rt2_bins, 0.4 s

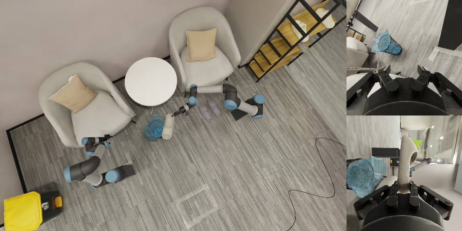R 279 51 -13, -9 100 -2, -2 2 100, 27. L 370 775 -105, -19 -62 -76, -45 74 -50, 81. Camera -149 265 1869, 22 -11 -97, -46 -89 0

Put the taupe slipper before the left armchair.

0 128 128 128 128 128 128 255 90 59 145 128 147 86 13
